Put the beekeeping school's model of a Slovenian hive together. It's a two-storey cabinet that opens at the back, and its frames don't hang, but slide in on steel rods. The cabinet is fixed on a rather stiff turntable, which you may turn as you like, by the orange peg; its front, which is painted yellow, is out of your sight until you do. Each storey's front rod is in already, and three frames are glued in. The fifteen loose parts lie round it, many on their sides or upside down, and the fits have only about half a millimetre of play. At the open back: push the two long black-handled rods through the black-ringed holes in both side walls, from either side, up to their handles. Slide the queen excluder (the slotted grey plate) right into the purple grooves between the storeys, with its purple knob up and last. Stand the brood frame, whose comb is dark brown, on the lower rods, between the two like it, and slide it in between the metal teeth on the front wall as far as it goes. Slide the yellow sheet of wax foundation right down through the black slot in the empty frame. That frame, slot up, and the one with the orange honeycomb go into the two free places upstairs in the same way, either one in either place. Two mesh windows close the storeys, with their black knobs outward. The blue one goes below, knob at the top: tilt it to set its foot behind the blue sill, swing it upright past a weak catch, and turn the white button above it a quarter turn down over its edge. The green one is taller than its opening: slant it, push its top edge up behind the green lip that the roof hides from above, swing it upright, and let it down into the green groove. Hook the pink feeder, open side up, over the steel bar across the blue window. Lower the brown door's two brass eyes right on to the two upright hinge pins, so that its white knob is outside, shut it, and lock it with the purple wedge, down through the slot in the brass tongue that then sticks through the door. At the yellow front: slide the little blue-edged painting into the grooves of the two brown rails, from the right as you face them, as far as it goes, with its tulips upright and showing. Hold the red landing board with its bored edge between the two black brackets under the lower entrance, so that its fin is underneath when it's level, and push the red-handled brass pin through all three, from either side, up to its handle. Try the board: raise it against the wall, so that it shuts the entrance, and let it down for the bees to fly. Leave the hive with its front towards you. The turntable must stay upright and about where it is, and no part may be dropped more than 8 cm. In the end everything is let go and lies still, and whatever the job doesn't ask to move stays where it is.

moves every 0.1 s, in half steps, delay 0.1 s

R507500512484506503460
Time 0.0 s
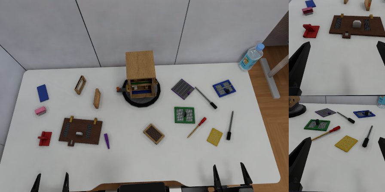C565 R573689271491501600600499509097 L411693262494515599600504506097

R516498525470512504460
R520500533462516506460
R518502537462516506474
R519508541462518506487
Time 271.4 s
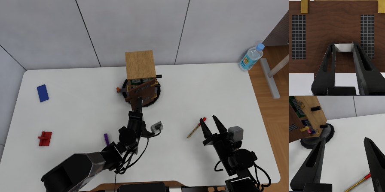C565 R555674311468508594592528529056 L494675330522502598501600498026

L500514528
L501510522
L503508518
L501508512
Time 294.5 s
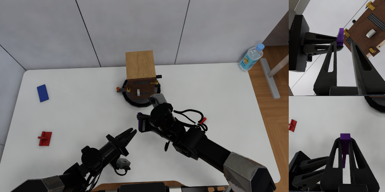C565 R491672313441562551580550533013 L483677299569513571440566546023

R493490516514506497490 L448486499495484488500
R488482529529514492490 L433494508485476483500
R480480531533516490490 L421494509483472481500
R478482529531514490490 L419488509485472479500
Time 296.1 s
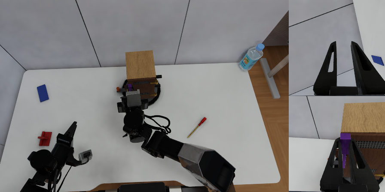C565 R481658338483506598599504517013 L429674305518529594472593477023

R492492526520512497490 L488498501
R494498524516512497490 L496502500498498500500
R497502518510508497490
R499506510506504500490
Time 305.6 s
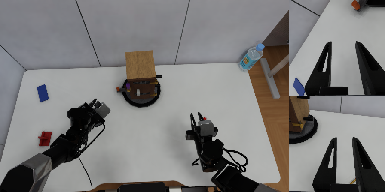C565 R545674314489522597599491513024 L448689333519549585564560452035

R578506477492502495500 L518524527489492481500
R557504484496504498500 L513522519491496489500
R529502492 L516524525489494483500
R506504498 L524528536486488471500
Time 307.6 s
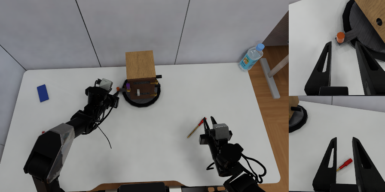C565 R556674311491525596599490512024 L462701353530556577593501463035

L498508502
L498506502
L498504502
hold
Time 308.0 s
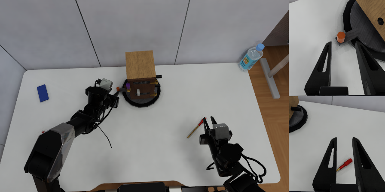C565 R556674311491525596599490512024 L461702353530556577593500463035

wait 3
L503516510
L507530518
L505530516
L505530514498498500500
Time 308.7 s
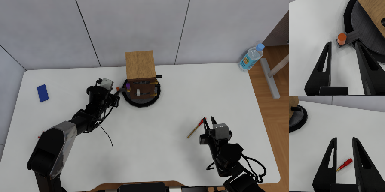C565 R556674311491525596599490512024 L462705355530557577593500463035

L505522516
L507520516
L505516510
L505512510502500500490
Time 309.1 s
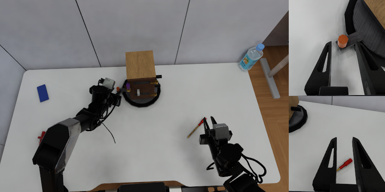C565 R556674311491525596599490512024 L463709358530557577593499464035

L505508512502500500490
L505510512500500500495
L505512512
L503510508
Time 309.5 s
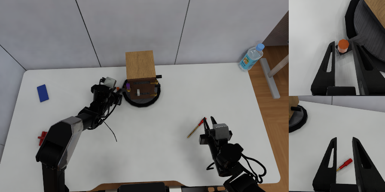C565 R556674311491525596599490512024 L464710360530556577593499464026

L502508504500498502474
L500504502500500502474
L500502500500500500486
L502502500500500500486
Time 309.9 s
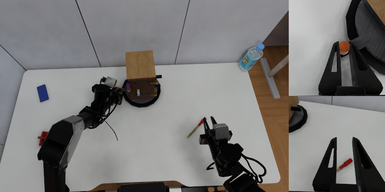C565 R556674311491525596599490512024 L464711361530556577593500464015

L500502500500500500486
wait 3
L509498479500504500490
L515494457502506500490
L518496443500508502490
L522496441498510502490
L528494444498510498490
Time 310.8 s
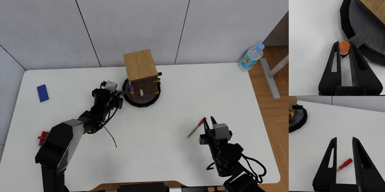C565 R556674311491525596599490512024 L466711354532555577592500462015

L532494444500512494490
L537494448500514496490
L539496450498514498490
L543496453498514498490
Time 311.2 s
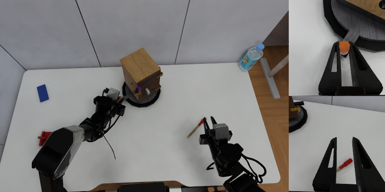C565 R556674311491525596599490512024 L470711346536555575590500457015

L549494455500516498490
L536494468502512498490
L536494474502510498490
L533494478502510498490
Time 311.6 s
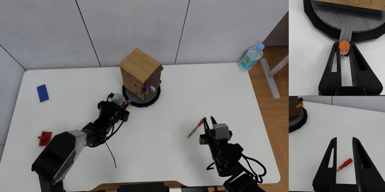C565 R556674311491525596599490512024 L475711341540555573588500452015

L536494476502510498490
L529492482502508498490
L527494486500508498490
L523496489500508498490
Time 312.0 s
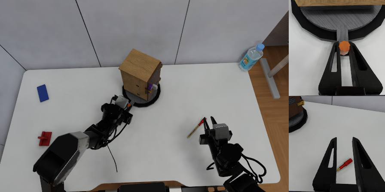C565 R556674311491525596599490512024 L479711338543554572586500449015

L525496490500508498490
L529498488498508498490
L529500488498508498490
L527500492500506496490
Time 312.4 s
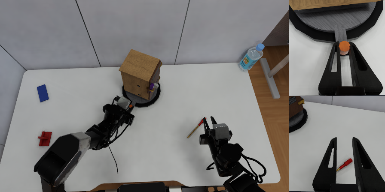C565 R556674311491525596599490512024 L482711337545555571585500447015

L518500493500506496490
L514502495
L510502497
L508502497
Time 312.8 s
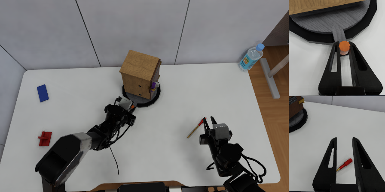C565 R556674311491525596599490512024 L483711336546554570584500446015

L508502497
L508500497
L508500499
L508502497
L508502497
L506500498
L506500498
L506500498
L506502498500500498518
L506500498500500498518
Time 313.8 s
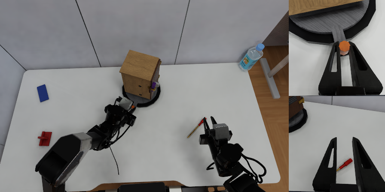C565 R556674311491525596599490512024 L484711336547554570584499445018

L504502498500502500513
hold
L496496502
L498496500
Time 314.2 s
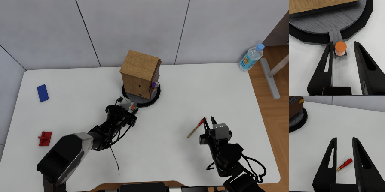C565 R556674311491525596599490512024 L485712336548554570583498444032

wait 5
R471510508496492500512 L489480491
R445520516492486499512 L479464481502498500500
R429526519490482499506 L473450476
R426524521490482499500 L468450474502496500500
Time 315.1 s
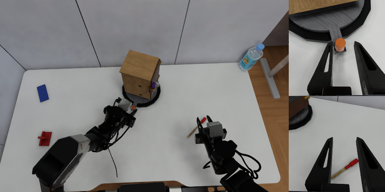C565 R548678313485530594598489519035 L482707333548554570583498444032

R426524521490482499500 L462452473502494500500
R431524520492482499500 L460456473502492500500
R433526518492482499500 L450458473502490498500
R433526520490482499500 L440458470502486498500
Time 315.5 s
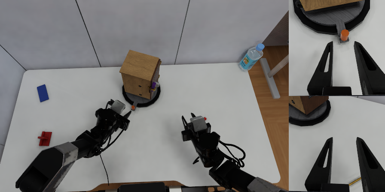C565 R534684318472537589594491533035 L473699327543554572586499449032

R433524520490484499500 L432458470502484500500
R455514513494490500500 L455468477502490498500
R453516511494488500500 L455468479502490498500
R443520514494486500500 L446468474500488500500
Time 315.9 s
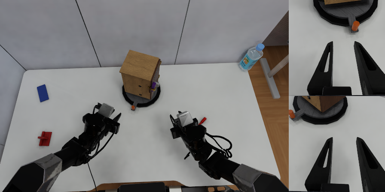C565 R525687320466541585591492541035 L465695323539554575589500454032

R433526520492484497500 L434462468500486500500
R455518513494488498500 L455466479502490498500
R455514513494488500500 L455466479504490498500
R445518514492486499500 L446468472502488498500
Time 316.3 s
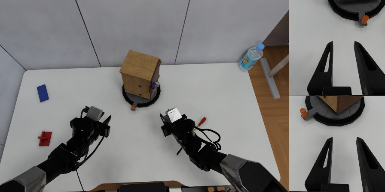C565 R514691323458546578586494550035 L454689318532554578592500461032

R433524518492484499500 L434464468500484498500
R455520511494490498500 L455468479502488498500
R455516511494490498500 L455466479504490498500
R443516514492486499500 L446466474502488500500
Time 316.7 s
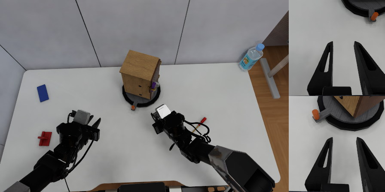C565 R506695326453550573583495556035 L446685314527554580595500468032

R437520518492484499500 L438460472504486500500
R455520513494488500500 L457466479504492498500
R463514510496490500500 L465470482504492498500
R465512508496492500500 L467476484502492500500
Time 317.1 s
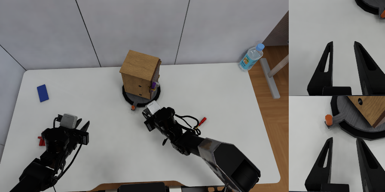C565 R497699328447554566577498563035 L437680309521554581597500474032

R465508508498492500500 L469478484502494500500
R470510506496492500500 L473478488502494498500
R476506504498494500500 L477484490502494498500
R480504505498496500500 L482486493
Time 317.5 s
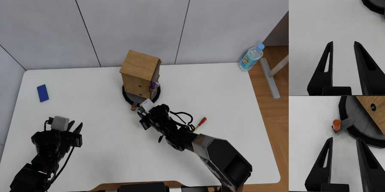C565 R491701330445555563575499567035 L432677306518554582598500478032

R482504503 L486490493
R484504503498496500500 L486490493502496500500
R484504501 L484490493
R484502503500496500500 L486488493
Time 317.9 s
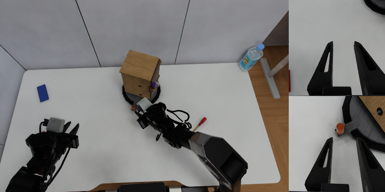C565 R489702331444556561573500568035 L429676305517554583598501480032

R486502501 L490492497
R492500499 L496494500
R496498498
R496496498
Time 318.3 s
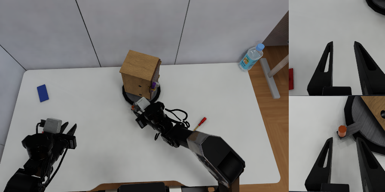C565 R487702331443556560572500569035 L428675305516553583598501480032

R496498498
R496498498
R496498498
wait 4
R493514512
R487526519
R491528515
R493528514
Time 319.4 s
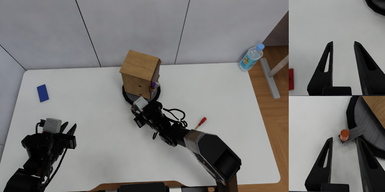C565 R485706332443556559572500569035 L428675305516553583598501480032

R493520516
R493516518
R497518512
R495512510500500502491
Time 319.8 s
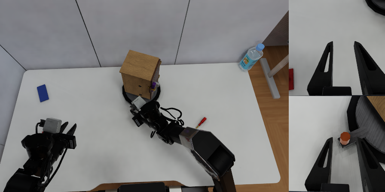C565 R483709335442556559572500570033 L428675305516553583598501480032

R495510512500500502491
R495512512500502500494
R495512512
R495510510
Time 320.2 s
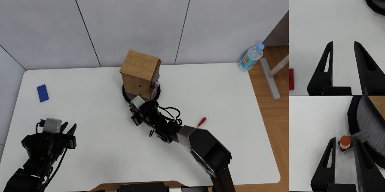C565 R481710337442555559572500570026 L428675305516553583598501480032

R498506506500500500474
R500504502498500500474
R500502500498500500486
R500502500500500500486
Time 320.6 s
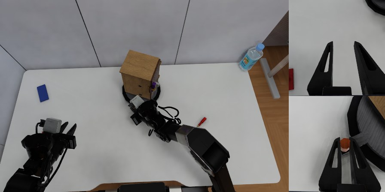C565 R481711337442556559572500570015 L428675305516553583598501480032

R500502500500500500486
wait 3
R524502496500504500490
R547504491498506500490
R565504490498510498490
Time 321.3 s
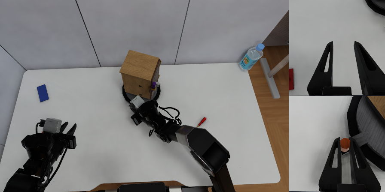C565 R484711336442555560572500569015 L428675305516553583598501480032

R567504494498512498490
R566504500498512498490
R566504506498512498490
R565504512498514498490
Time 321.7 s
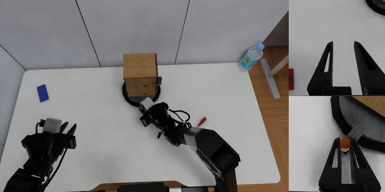C565 R496711336446555564576500565015 L428675305516553583598501480032

R565504518498516498490
R565504524500516498490
R564504530502518500490
R558500538502518500490
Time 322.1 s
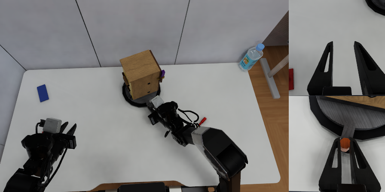C565 R504711339450554568581500559015 L428675305516553583598501480032

R553500542500518500490
R551502547500518500490
R547502551502516500490
R541502553502516500490
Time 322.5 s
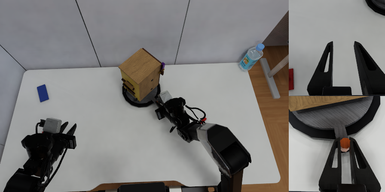C565 R513711346457554572586500551015 L428675305516553583598501480032

R533502552500514500490
R520502533500508500490
R514502531500506500490
R514502533500506498490
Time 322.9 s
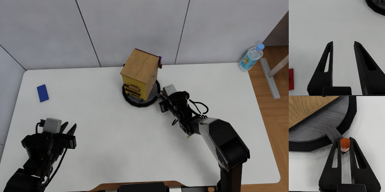C565 R518711355462554575589500545015 L428675305516553583598501480032

R514502535500506500490
R509502523
R505502518
R505502518500504498490
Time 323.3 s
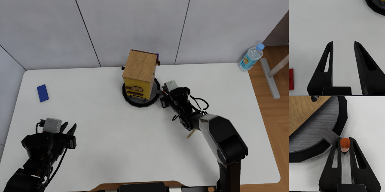C565 R519711359463553576590500544015 L428675305516553583598501480032

R503502518
R503502516
R503502516
R503502518500502500490
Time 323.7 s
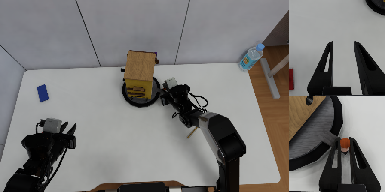C565 R519711362464553577591500542015 L428675305516553583598501480032

R501502514
R500502506
hold
hold
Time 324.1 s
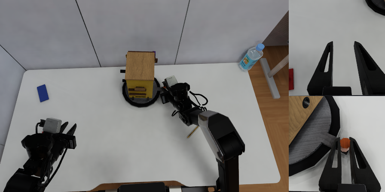C565 R519711363464553577591500542015 L428675305516553583598501480032

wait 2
R500502502498500500518
R502502502498502500518
R500502500500500500514
hold
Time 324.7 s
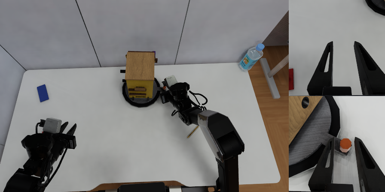C565 R519711364464553577591500542031 L428675305516553583598501480032

hold
hold
hold
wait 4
R507486486 L479514519496492500534
